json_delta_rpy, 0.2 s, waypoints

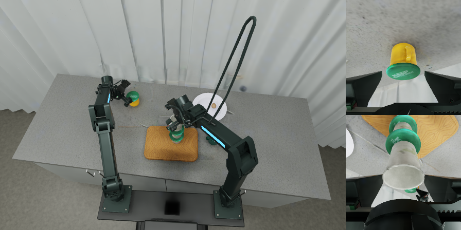R 344 -5 264, 35 31 -88, -65 76 0, 71. L 580 318 100, 41 -36 -84, 67 75 1, 85. Camera -150 -9 1169, 50 3 -87, 5 -100 0

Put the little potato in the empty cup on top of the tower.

{"right": {"position": {"x": -1.0, "y": -0.5, "z": 0.0}, "rotation": {"roll": -0.3, "pitch": -0.2, "yaw": 0.1}, "grip": 0.80}, "left": {"position": {"x": 0.1, "y": -0.9, "z": 1.8}, "rotation": {"roll": -0.3, "pitch": -0.1, "yaw": 0.1}, "grip": 1.00}}
